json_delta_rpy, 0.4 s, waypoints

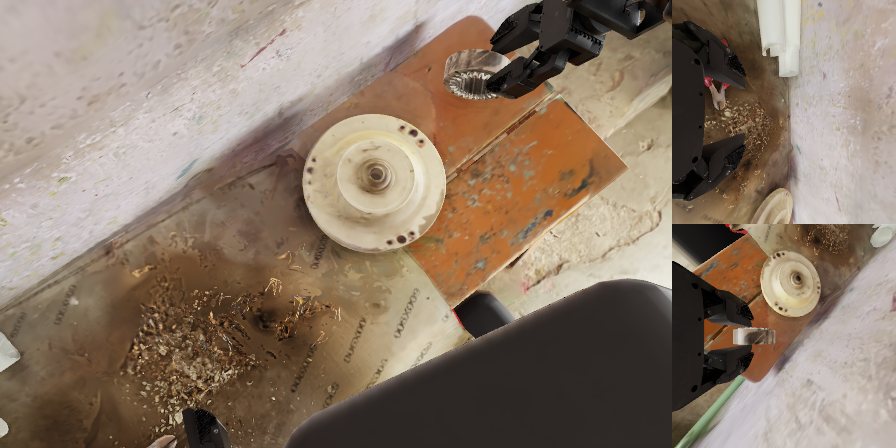R 347 -396 107, 32 30 -90, 67 -75 -1, 35. L 256 233 105, 79 -11 -61, -14 -99 0, 82. Camera 167 23 883, 18 -14 -97, -62 -78 0

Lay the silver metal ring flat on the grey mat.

{"right": {"position": {"x": 4.1, "y": 12.7, "z": 65.1}, "rotation": {"roll": -1.3, "pitch": -2.6, "yaw": 2.3}, "grip": 0.00}}
